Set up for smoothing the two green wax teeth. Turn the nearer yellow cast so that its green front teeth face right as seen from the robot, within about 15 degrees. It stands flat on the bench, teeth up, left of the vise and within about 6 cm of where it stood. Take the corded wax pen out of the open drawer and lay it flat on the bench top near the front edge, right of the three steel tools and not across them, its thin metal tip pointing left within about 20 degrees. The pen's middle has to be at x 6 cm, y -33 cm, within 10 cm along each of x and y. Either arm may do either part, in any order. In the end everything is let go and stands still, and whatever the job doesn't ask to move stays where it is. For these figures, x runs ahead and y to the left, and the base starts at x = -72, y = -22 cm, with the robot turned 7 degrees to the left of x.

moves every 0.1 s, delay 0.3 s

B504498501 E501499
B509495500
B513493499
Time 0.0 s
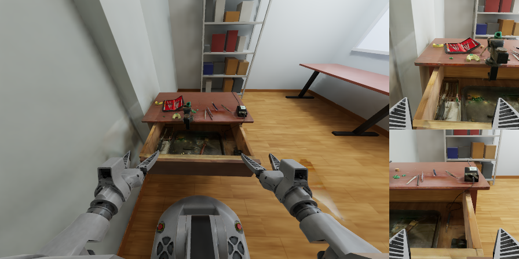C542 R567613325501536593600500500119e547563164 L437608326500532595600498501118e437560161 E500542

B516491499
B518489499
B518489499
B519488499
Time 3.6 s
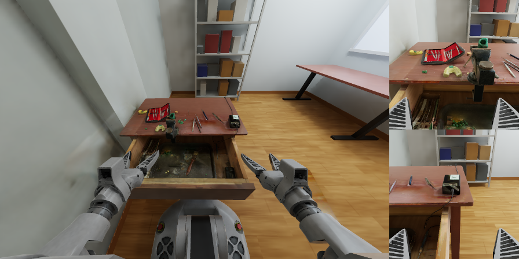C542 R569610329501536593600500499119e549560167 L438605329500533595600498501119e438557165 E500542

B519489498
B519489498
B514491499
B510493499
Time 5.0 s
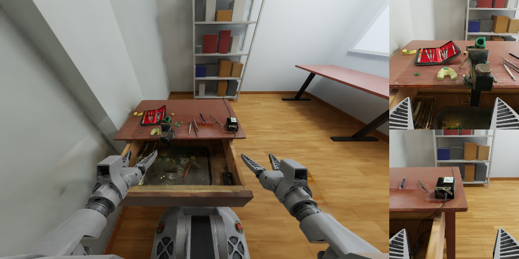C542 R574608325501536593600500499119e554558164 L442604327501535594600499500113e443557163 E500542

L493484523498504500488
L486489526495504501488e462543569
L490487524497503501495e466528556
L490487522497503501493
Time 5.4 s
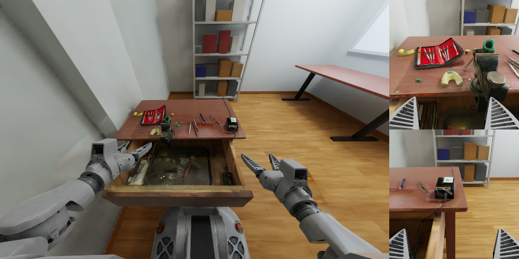C542 R574608325501536593600500499119e554558164 L435601337506544590600499494094e434579181 E500542

L488491521495503501493
L485491523495503503489
L484492522493503503493e432459537
L482491525491502504488e433450548
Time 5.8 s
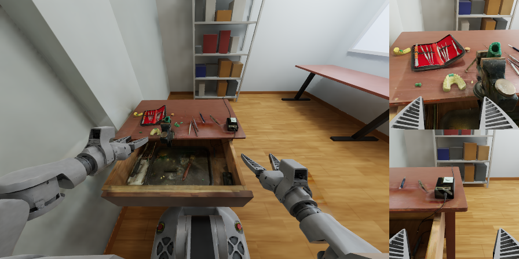C542 R574608325501536593600500499119e554558164 L432598344510549586599498490081e422589199 E500542

L482489529490502504491e438441553
L485490531487502504488e443423557
L487491530487501505492
L492494527486500505490
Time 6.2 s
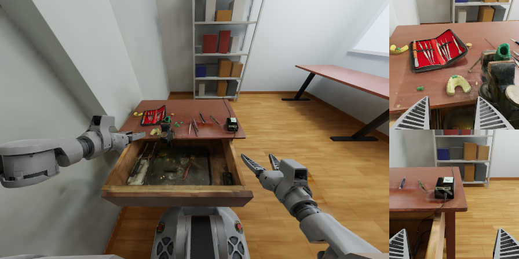C542 R574608325501536593600500499119e554558164 L428597353513559580599498485062e397573216 E500542

L496495525486500504493e489398550
L494494521490499504495e501415537
L497499514492498504500
L499498510494498503500
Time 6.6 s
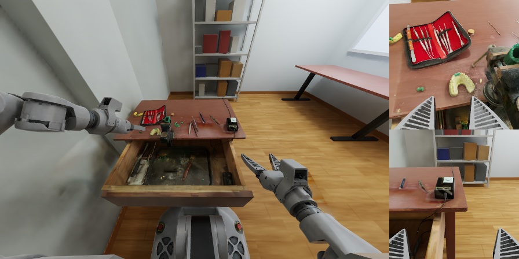C542 R574608325501536593600500499119e554558164 L427597362513575565598497483047e381543237 E500542

L497482517500498502500
L501480518500499501500
L502485516499499501500e500510526
L503485520497498500495e502518535
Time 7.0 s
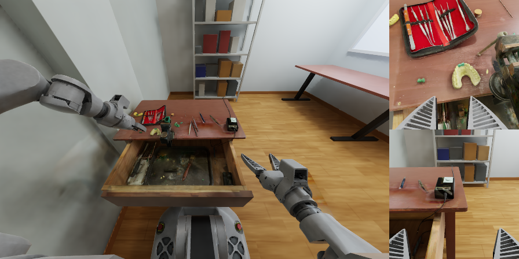C542 R574608325501536593600500499119e554558164 L426602365509585552599499485044e382522251 E500542

L509494518494498499495
L509494519495498500500
L505487522497497500500
L504489522497496500500
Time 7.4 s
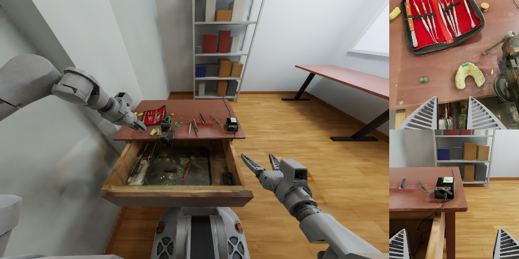C542 R574608325501536593600500499119e554558164 L425603367506589546599500488041e382525260 E500542

L505491522496495501500
L506496520495495500500e518472533
L506493522496496500500
L507497516496496500500
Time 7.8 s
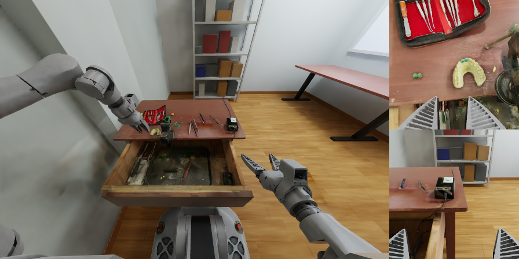C542 R574608325501536593600500499119e554558164 L427609369504594534600499491039e385519273 E500542

L506505508496497501500
L505501508498498500500
L504502505498499500500
L503505502497499500500e511490511
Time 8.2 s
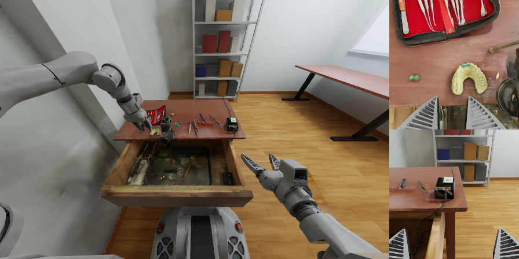C542 R574608325501536593600500499119e554558164 L429612374501597524600500499039e393511286 E500542

L503505501497499500500e512487511
L504498507499498499500
L504500506499498500500
L504504503497499500500
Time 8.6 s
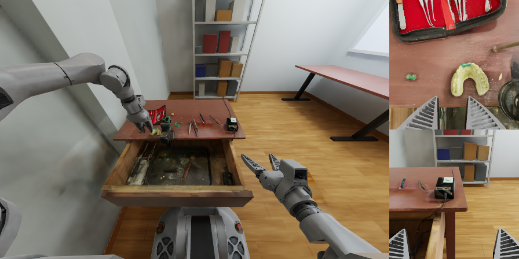C542 R574608325501536593600500499119e554558164 L429615374500598519600500501039e397508291 E500542

L503503502e509492507
L502502499e505492503
L502495504
L501498503
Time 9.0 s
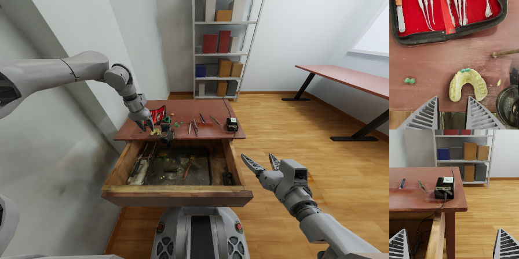C542 R574608325501536593600500499119e554558164 L430616376500599516600500503039e400506294 E500542

hold
hold
hold
hold
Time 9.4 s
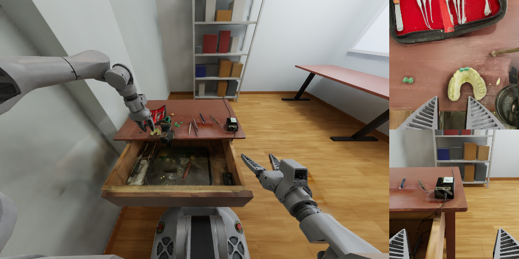C542 R574608325501536593600500499119e554558164 L431615376500599516600500502039e401504295 E500542

hold
L500502501
L501504501
L501506501
L501505501e505491502
L501504502e507488502
L502496509
L502500506
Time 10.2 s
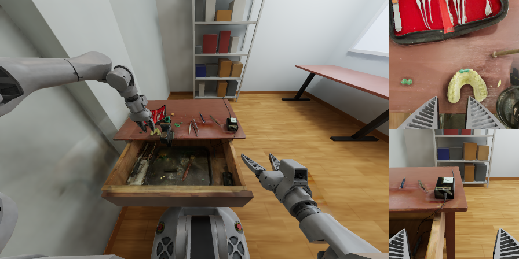C542 R574608325501536593600500499119e554558164 L430618376500599516600500503039e402505296 E500542

L501503502
L500505501e504492501
L500506501e505491501
L502499506
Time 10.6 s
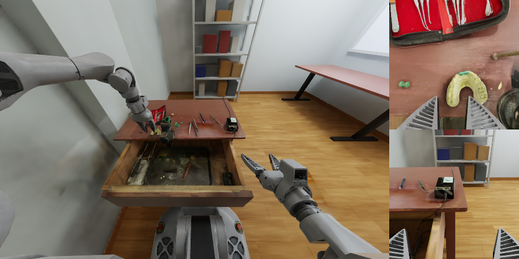C542 R574608325501536593600500499119e554558164 L431618378500599516600500502039e404502297 E500542

L501502504
L500504501
L500505500
L500505500e502496501
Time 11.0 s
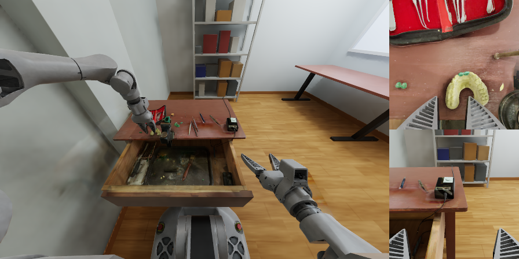C542 R574608325501536593600500499119e554558164 L431621378500599516600500502039e406501298 E500542

L500506500e503496501
L501502504
L501502503
L500504500
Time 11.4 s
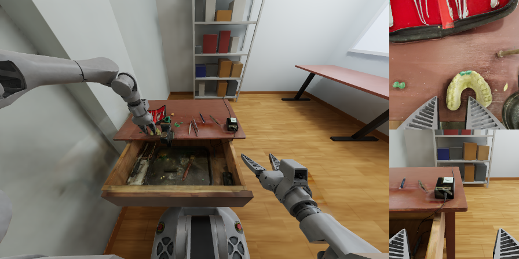C542 R574608325501536593600500499119e554558164 L431624378500599516600500503039e407501299 E500542

L500505499
L501505499
L501505499
L501505499
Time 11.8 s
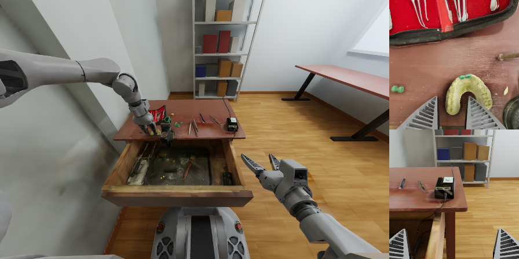C542 R574608325501536593600500499119e554558164 L431624379500599517600500503039e408501299 E500542

L500500500
hold
hold
hold
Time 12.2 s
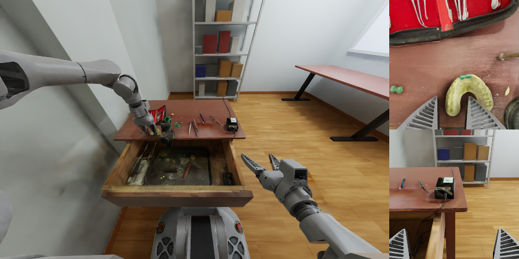C542 R574608325501536593600500499119e554558164 L431625379500599517600500503039e408502300 E500542

hold
hold
L501500500500500500473
L501500500500500500473
L501500500500500500490
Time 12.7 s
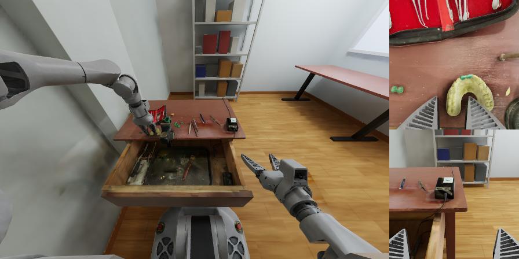C542 R574608326501536593600500499119e554558164 L431625379499599517600500503039e408502300 E500542

L501500500500500500492
L501500500500500500492
L501500500500500500492
hold
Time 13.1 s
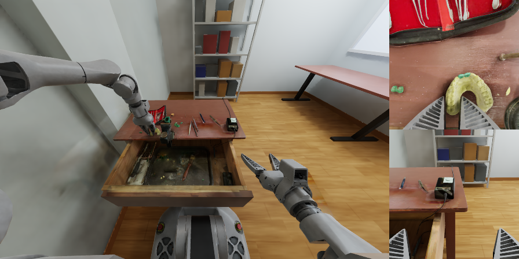C542 R574608326501536593600500499119e554558164 L431625379499599516600500503020e408501300 E500542

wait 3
L499492504500505500490
L499485508501510500490
L498487508501515500490
L498494505500518500490
L498500500498518501490
L499502498498519501490
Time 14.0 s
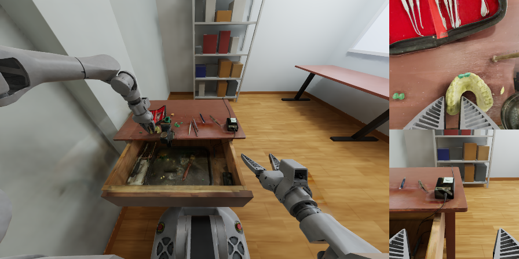C542 R574608326501536593600500499119e554558164 L431621381502598518600500492019e409500300 E500542

L500503499499519500490
L501503498499519500490e506492502
L501502499499519500490e509489502
L503495507501520500490
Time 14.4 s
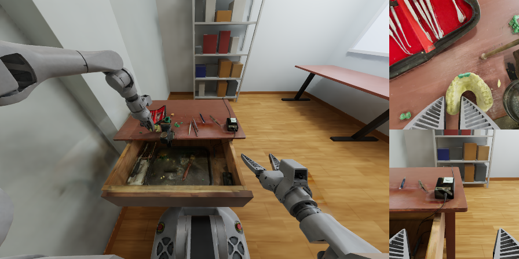C542 R574608326501536593600500499119e554558164 L431620384506598517594501465019e410500301 E500542

L502497506501520500490
L501499504500519500490
L501499504500519500490
L500499505501520500490
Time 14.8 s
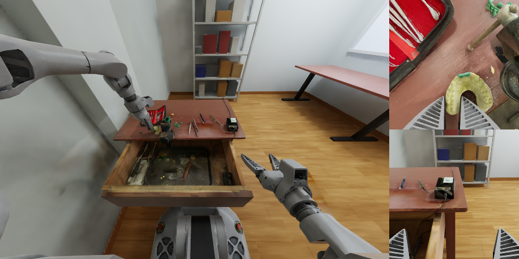C542 R574608326501536593600500499119e554558164 L431621383510599513580500440019e412497302 E500542

L500499505501520500490
L499500505500519500490
L499500505500519500490
L499502503500519500490e500508504
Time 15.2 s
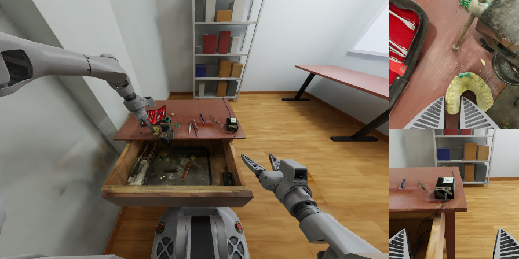C542 R574608326501536593600500499119e554558164 L431621384514599510560500420019e414496303 E500542

L498503502500520501490e500509504
L498505501500519500490
L498504502500519500490
L497503501500519501490
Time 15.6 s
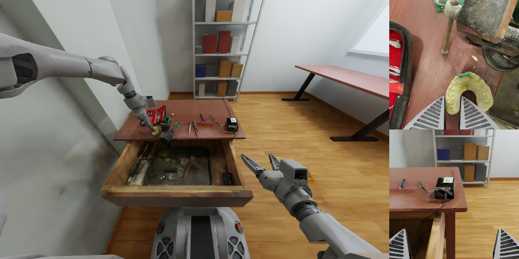C542 R574608326501536593600500499119e554558164 L431620386516599506535500406019e415498304 E500542

L498504501500520501490
L498504501499520501490
L498504501499518500490
L498504501500516500490
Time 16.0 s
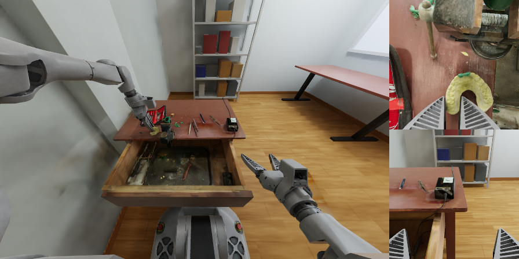C542 R574608326501536593600500499119e554558164 L431621386517599502508501400019e417502306 E500542

L497504500500510501490
L498503500500506501490e512504507
L498502500500503501490e510502505
L500497504
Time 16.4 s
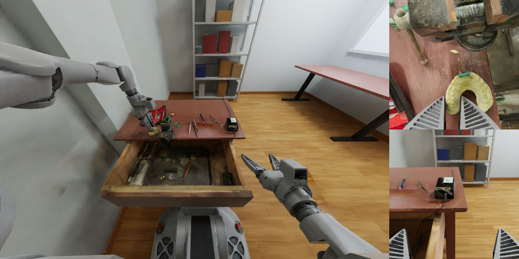C542 R574608326501536593600500499119e554558164 L431621387517598498484501401019e422506310 E500542

L499499502
L498501500
L498501500
hold
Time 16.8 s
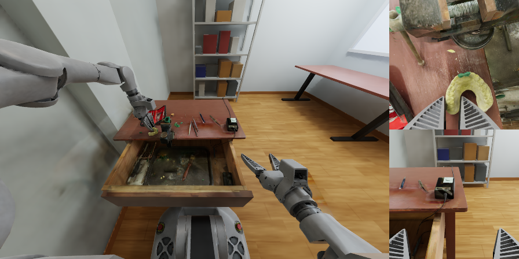C542 R574608326501536593600500499119e554558164 L431622387517599497480501402019e424507311 E500542

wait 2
L499503500
L500505500
L500507500
L499507500
L500506499
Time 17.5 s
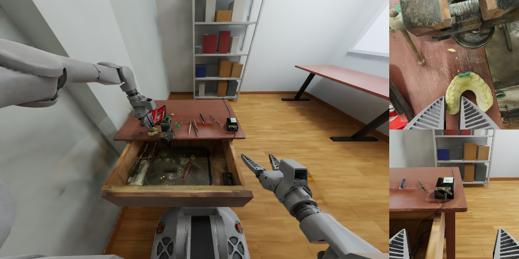C542 R574608326501536593600500499119e554558164 L431622387516599498480501402019e424507311 E500542

L501505499e508503504
L500506499e509504504
L502501504
L501503502
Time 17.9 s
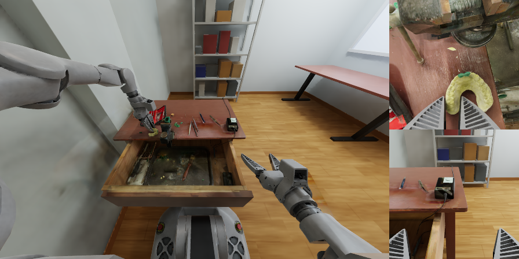C542 R574608326501536593600500499119e554558164 L431625387516599497481500402019e425508312 E500542

L501505500
L501506500
L500500500
hold
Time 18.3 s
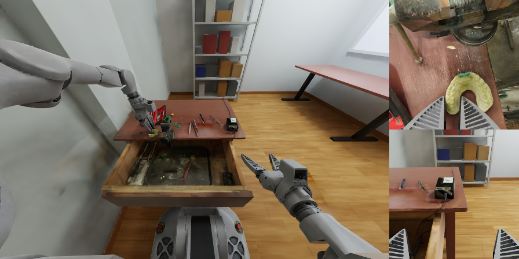C542 R574608326501536593600500499119e554558164 L431625387516599498480501402019e426508312 E500542

hold
hold
L500501500500500500518
L500501500500500500518
L500501501500500500513
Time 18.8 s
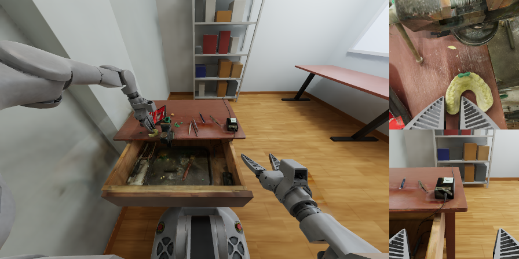C542 R574608326501536593600500499119e554558164 L431625387516599498480501402019e427508312 E500542

hold
hold
hold
hold
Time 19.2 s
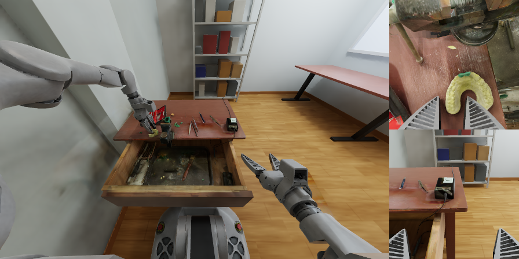C542 R574608326501536593600500499119e554558164 L431625388516599498480501402034e426508312 E500542

L498486500
L496471500
L498456494501498500500
L502449486501495500500
L507449477501491501500
L513453470501489501500
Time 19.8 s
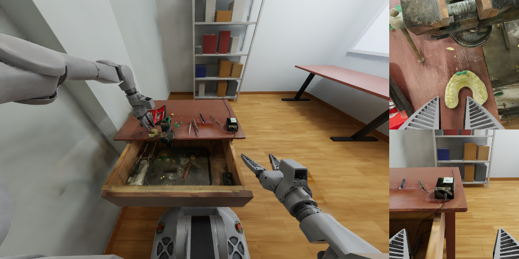C542 R574608326501536593600500499119e554558164 L430618386516599497480500402035e425503310 E500542

L518455465501488500500
L519456465501488500500
L520465471501489499500e494465465
L521475477502490498500e497473472
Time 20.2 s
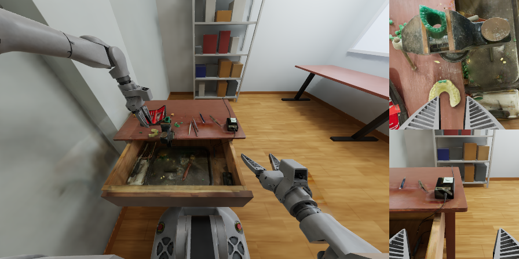C542 R574608326501536593600500499119e554558164 L433603376515599498490499401035e417486299 E500542

L521478479502491499500
L512486486501494499500
L516494489501494498500
L526498486502491496500
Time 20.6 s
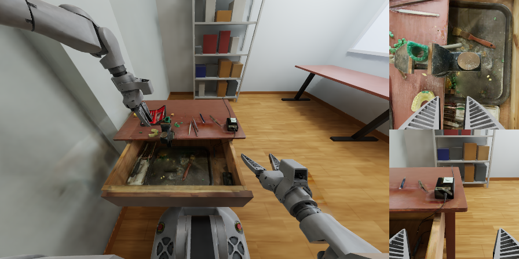C542 R574608326501536593600500499119e554558164 L443589363517599502507500400035e413472285 E500542

L531497482502490496500
L518497488501493498500
L518503492501494497496
L528507492502492495500
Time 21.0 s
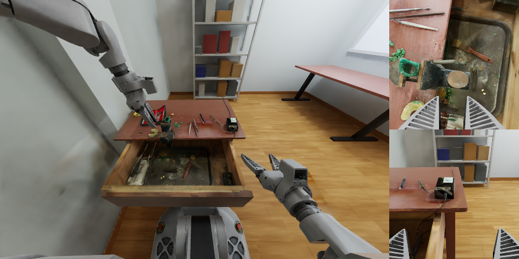C542 R574608326501536593600500499119e554558164 L453587357521598506518502402035e411468279 E500542

L532510489502491494500
L519508492501494497500e489510500
L519510492501495497500e489512502
L526515491501493495500
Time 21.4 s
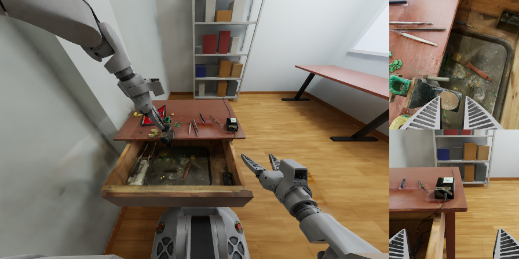C542 R574608326501536593600500499119e554558164 L463588354526596511528504404031e409468276 E500542

L526514491501493495500
L525514492501493495500
L529514491502492495500
L526512492501494496500
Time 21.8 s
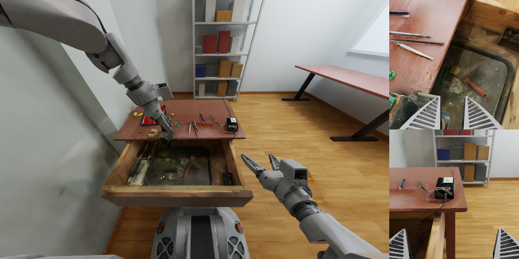C542 R574608326501536593600500499119e554558164 L474591351530594517537505407031e406472277 E500542

L527512492501495495494e496513509
L531513493502493494494e495515511
L533517489501492494500
L533516491502492494500
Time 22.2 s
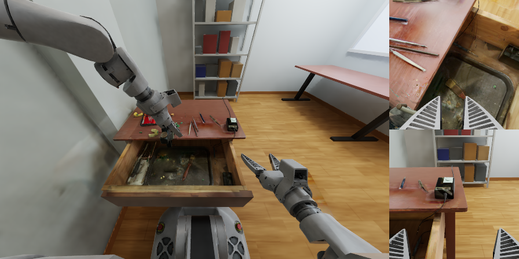C542 R574608326501536593600500499119e554558164 L485595349535591523546505412029e405475279 E500542

L534516492502492494500
L534517491502492494500
L522512493501495496500
L520516494500494497500e507516519
